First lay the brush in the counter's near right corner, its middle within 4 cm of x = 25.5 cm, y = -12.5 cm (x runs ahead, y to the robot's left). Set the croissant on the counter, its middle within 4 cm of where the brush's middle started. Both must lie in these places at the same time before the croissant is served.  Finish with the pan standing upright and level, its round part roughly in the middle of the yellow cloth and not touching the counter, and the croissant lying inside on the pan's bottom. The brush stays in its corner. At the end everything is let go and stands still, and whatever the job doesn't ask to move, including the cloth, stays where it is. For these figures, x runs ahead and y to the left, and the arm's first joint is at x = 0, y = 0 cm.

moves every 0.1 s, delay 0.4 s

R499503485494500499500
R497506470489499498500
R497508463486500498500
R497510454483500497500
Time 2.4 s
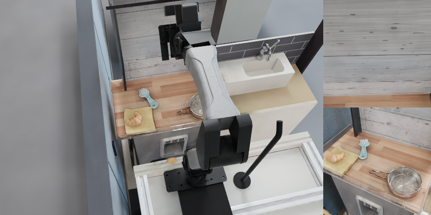C559 R516671405488568573599499517074

R499512449481501496500
R501512452481501496500
R502513449480501496500
R503513450481502495500
R502512451482502495500
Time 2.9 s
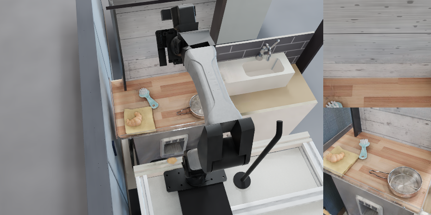C559 R513672397487575565598500519074

R504508463486502496500
R505507469488502496500
R505506473489502496500
R503505474490501496500
R503504476491501497500
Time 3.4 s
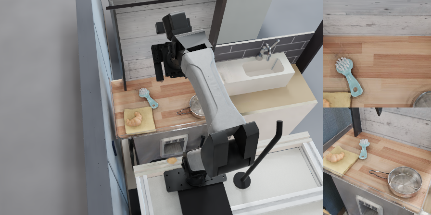C559 R512675382489586549598501521074

R504503479493502497500
R504502481494502497500
R503503482494501497500
R504503483494501497500
R504504484494501497500
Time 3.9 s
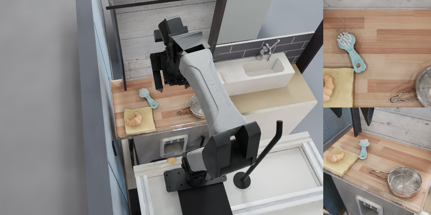C559 R512677374491592539598501520074

R504503486495501497500
R504503489496501497500
R504502491496501498500
R505502493497501498500
R504502493497501498500
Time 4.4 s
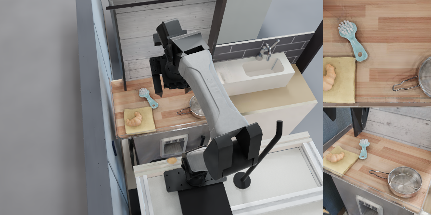C559 R511677370491593535598502520074

R504502494497501498500
R504502495498501498500
R503501497
R502501498
hold
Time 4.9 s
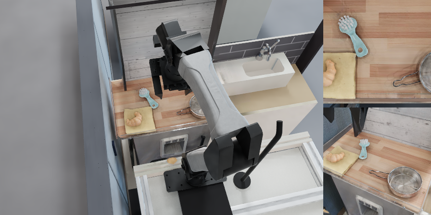C559 R512677369492594533598501520074

hold
hold
hold
R509510507500496500500
R518520513500493500500
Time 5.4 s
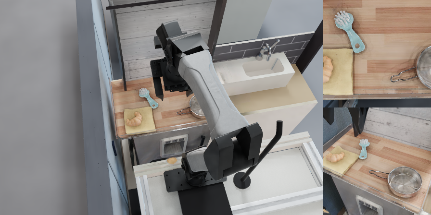C559 R512678368494594532598500519074

R525529519501490501500
R518524518501490501500
R515522522503487503500
R516523526505485503500
R522530528504485503500
R516525523503487502500
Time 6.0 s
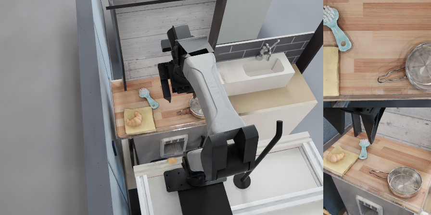C559 R520685370495595530598498521074

R515524525503486503486
R517525527504485503486
R523531528503485503495
R517526522503487502506
R516527522504486502484
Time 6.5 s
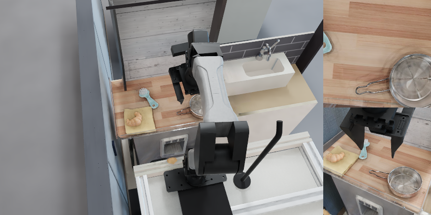C559 R528692376490595531595499532065

R518528524505486502485
R523534526504486502500
R518529521503488502506
R510532517504491502484
R505536513505493502485
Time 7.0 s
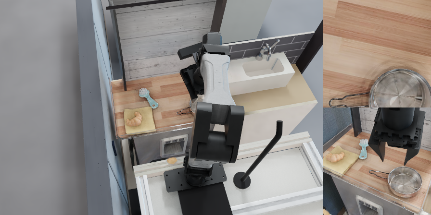C559 R535701382486594530591500542045

R503539510503495502480
R502537508502497502490
R500526510504498502491
R498519510505499502508
R488512507504499502500
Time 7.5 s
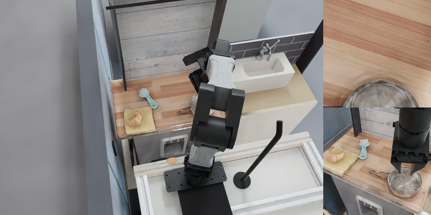C559 R541715385482594528586501550024

R477509503503499502500
R468507499
R466504497
R469501497502502500500
R471500498503503500500
